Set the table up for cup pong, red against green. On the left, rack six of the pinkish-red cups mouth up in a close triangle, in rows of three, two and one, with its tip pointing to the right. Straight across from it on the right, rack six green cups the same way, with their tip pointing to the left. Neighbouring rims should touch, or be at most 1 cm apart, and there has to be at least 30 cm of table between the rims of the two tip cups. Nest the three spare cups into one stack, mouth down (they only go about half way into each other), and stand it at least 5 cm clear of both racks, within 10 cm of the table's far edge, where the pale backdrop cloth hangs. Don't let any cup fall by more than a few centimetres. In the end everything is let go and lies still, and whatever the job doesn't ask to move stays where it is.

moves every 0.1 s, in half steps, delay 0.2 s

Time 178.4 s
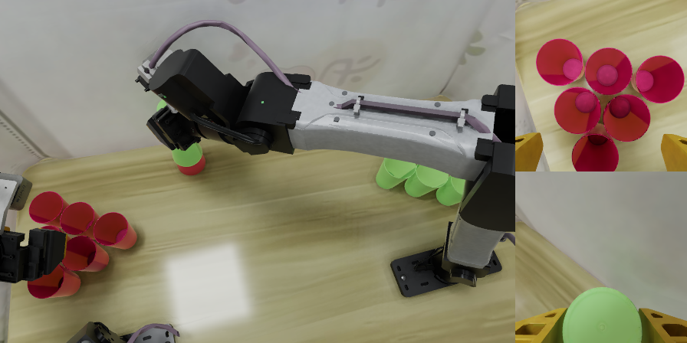C567 R462631325440564548565503576044 L415638276506590542599500486077

R481488504498500491490
R485500503498500491490
R485504505
R493510503499500496490
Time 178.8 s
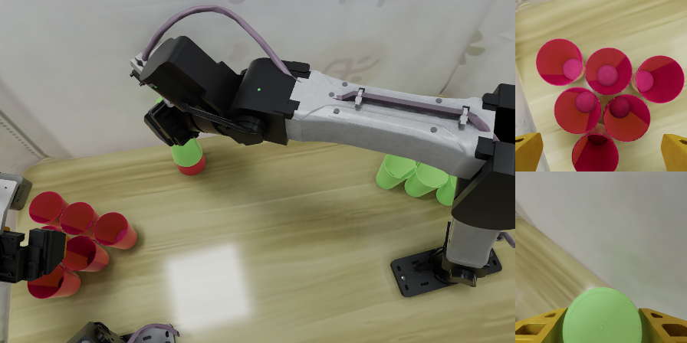C567 R463628325443568546564502576044 L415638276506590542599500486077

R504514499
R502514500
R500512500
R500510500
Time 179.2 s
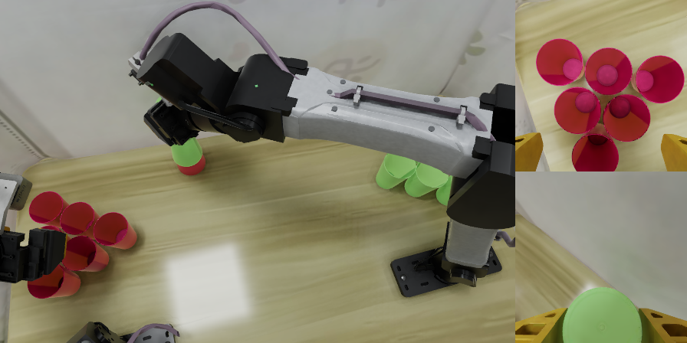C567 R463628325445569546564501576044 L415638276506590542599500486077

R500508502
R500508502
R500508500
R498506500
R498504502
hold
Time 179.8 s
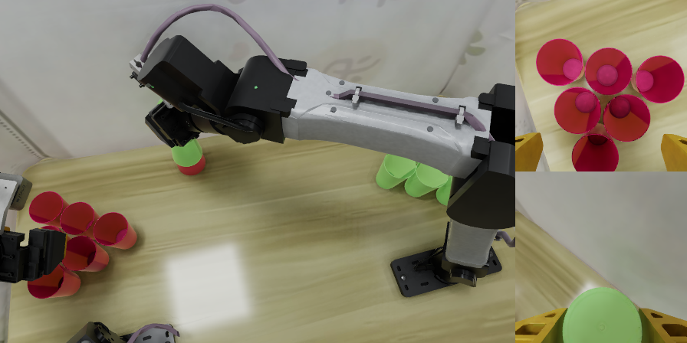C567 R463630325445570546564501576044 L415638276506590542599500486077

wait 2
R498504502
R498506502
R500512502
R500520502
R502520500
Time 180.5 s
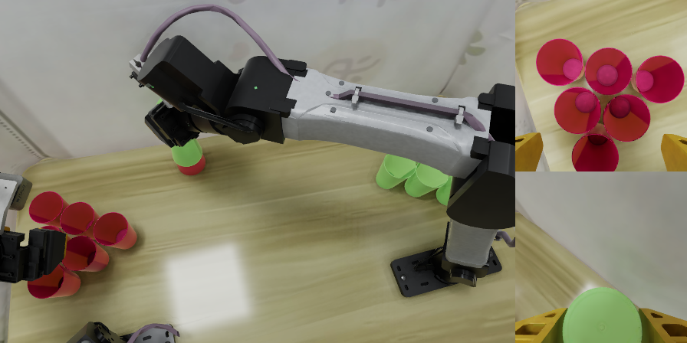C567 R463629325444569546564501576044 L415638276506590542599500486077

R502522498
R500522500
R502524500
R502524500
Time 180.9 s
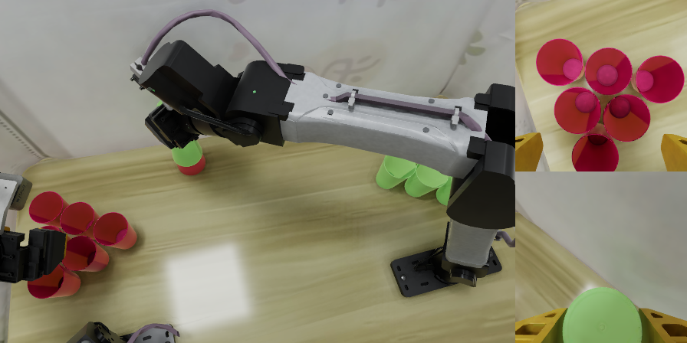C567 R462631325444569546564501576044 L415638276506590542599500486077

R502526500
R502526500
R502526500
R502526500
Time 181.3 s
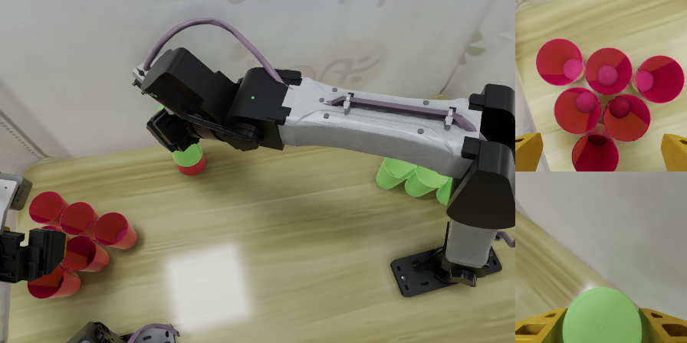C567 R462634325444569546564501576044 L415638276506590542599500486077

R502526500
R502522498
R502522498
R502522500
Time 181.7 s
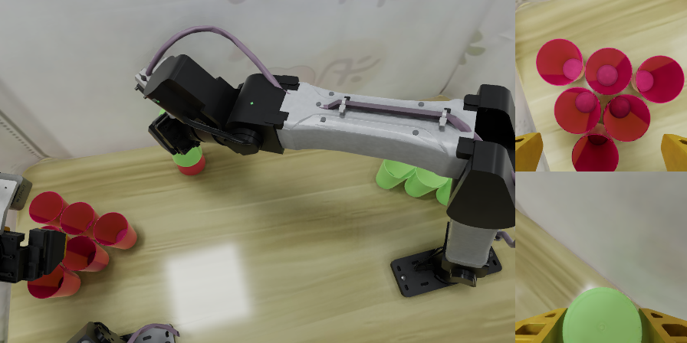C567 R462637325444569546564501576044 L415638276506590542599500486077

R504522501
R504520499
R502516498
R502512500
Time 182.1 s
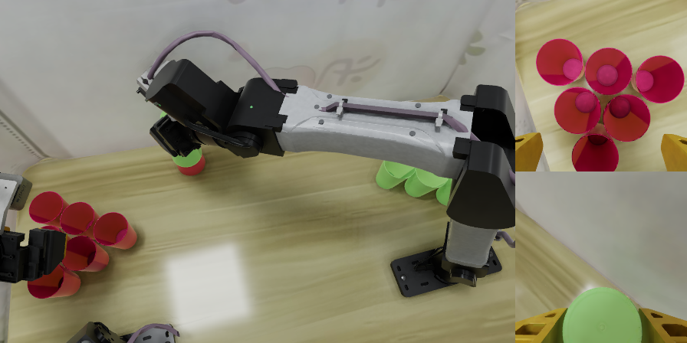C567 R462638325444569546564501576044 L415638276506590542599500486077

R502512500
R502512500
R502512500
R502512500
R502510500
R502510500
R502510500
R502510500
R502508498
R502508498
R502508500
R502506500
R502506500
R500506498
R500506498
R500506500
R500504500
R500504500
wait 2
R494478501502500500522
R489452504503500505522
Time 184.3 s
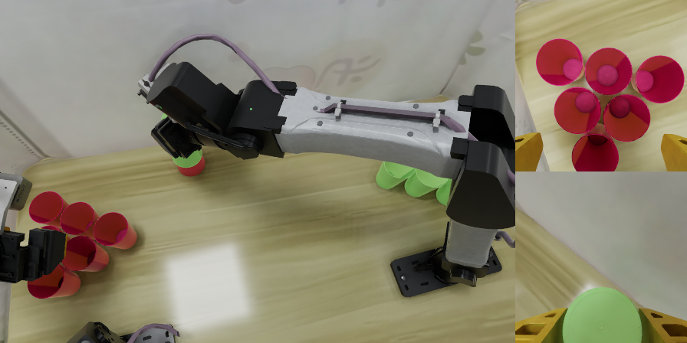C567 R462639325445569546565501576044 L415638276506590542599500486077

R491412502503498507514
R494356501505494515500
R527350489499488506500
R562374475491482494500
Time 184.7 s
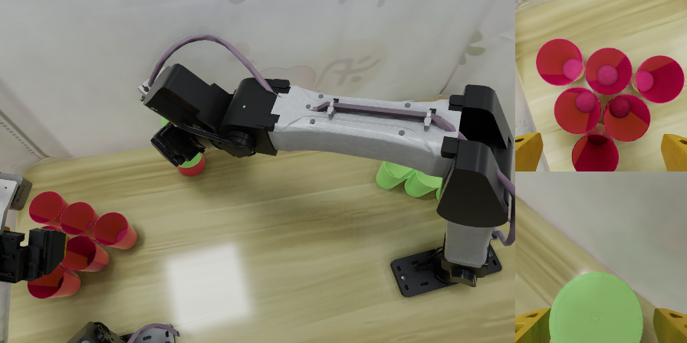C567 R464641324451575544564497576065 L415638276506590542599500486077

R592396457482476486500
R603394451480472490500
R580394457484476501500
R552404463490480510500
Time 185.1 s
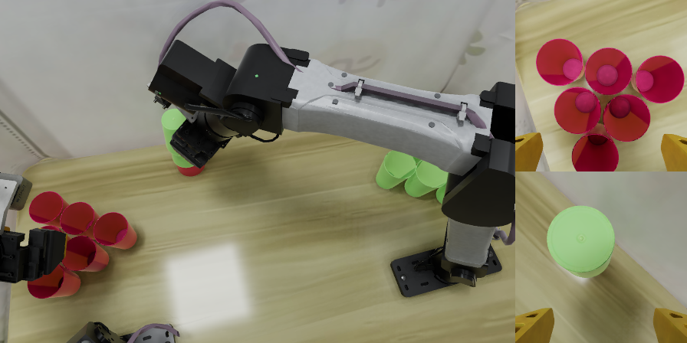C567 R478637318466589531558493582065 L415638276506590542599500486077

R520416480497486518500
R506426491500492520500
R500428498502496521500
R500428500504496521500
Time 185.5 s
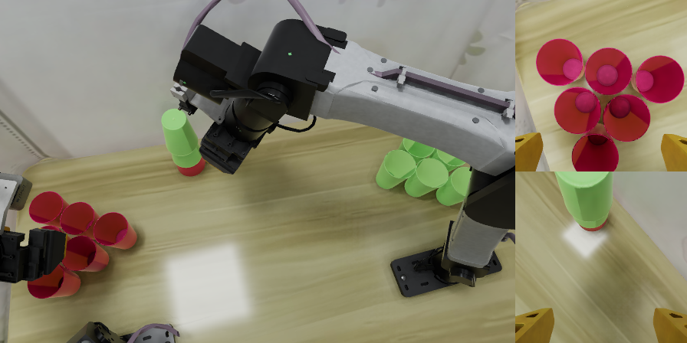C567 R488633313472594521551496586065 L415638276506590542599500486077

R498428502506498522500
R497428504506498522500
R497432504506498520500
R498450502503498515500
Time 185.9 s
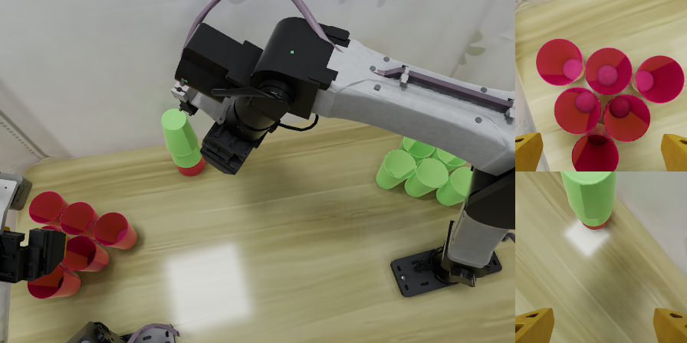C567 R488631313470593520550498587065 L415638276506590542599500486077

R498478500501500506500
hold
R500510500
R500510500
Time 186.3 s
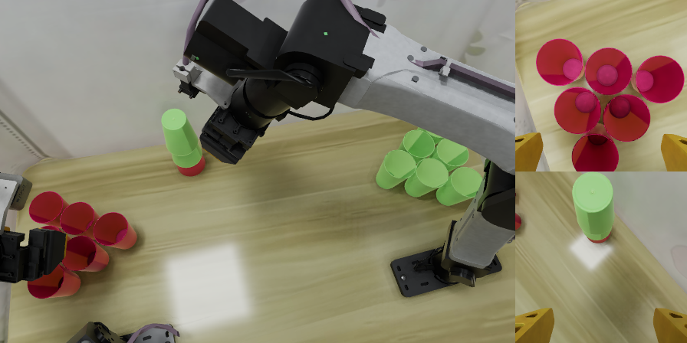C567 R488623313462590522549500587065 L415638276506590542599500486077

R500510500
R500510500
R500510500
R500508500
R500508500
R500508500
R500508500
R500508500
R500508500
R498508500
R500506500
R500506500
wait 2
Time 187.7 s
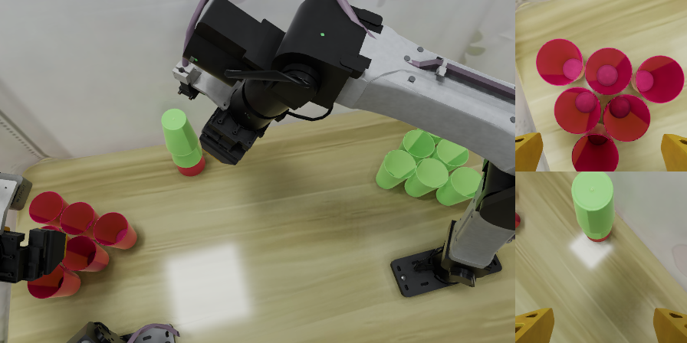C567 R488624313463590521549500587065 L415638276506590542599500486077

hold
hold
hold
hold
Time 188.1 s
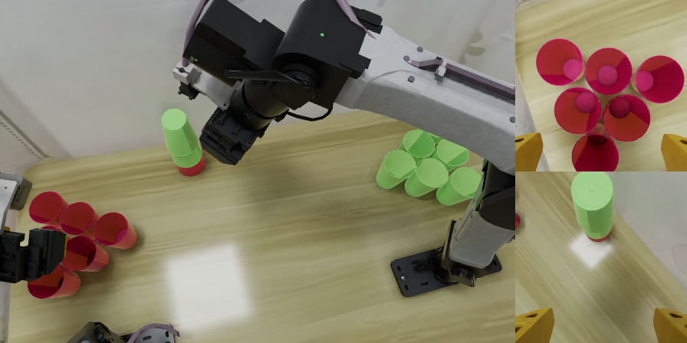C567 R488624313463591521549500587065 L415638276506590542599500486077

hold
hold
hold
hold
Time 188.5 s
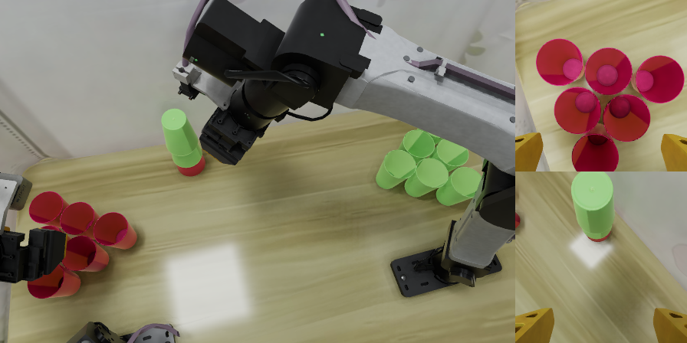C567 R488624313463591521549500587065 L415638276506590542599500486077

hold
hold
hold
hold
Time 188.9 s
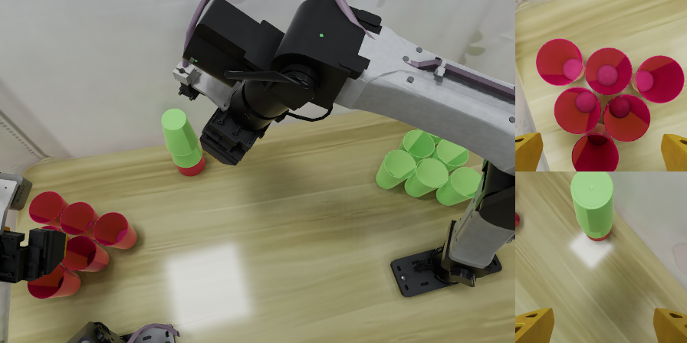C567 R488624313463591521549500587065 L415638276506590542599500486077

done
